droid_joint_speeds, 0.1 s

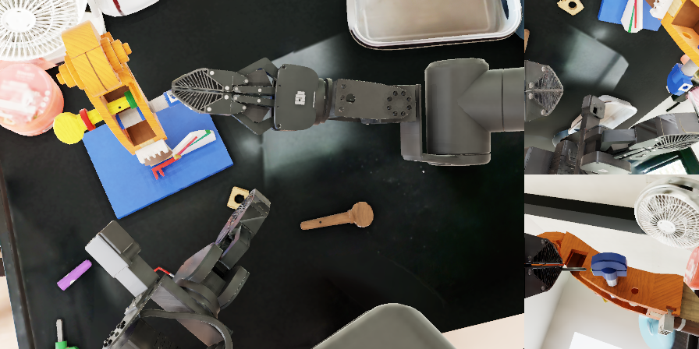R joints -53 -65 89 -115 138 32 7, 426 -14 267, 50 86 13, -83 52 -22, 3. L joints 8 37 -28 -151 111 22 59, 280 -38 199, 46 -70 -54, -1 -61 79, 1. Camera 190 1 928, 16 -8 -98, -46 -89 0

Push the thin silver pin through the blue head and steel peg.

[-0.01, -0.04, 0.01, -0.07, 0.04, -0.11, 0.08, 1.00, 0.00, 0.00, 0.00, 0.00, 0.00, 0.00, 0.00, 0.98]
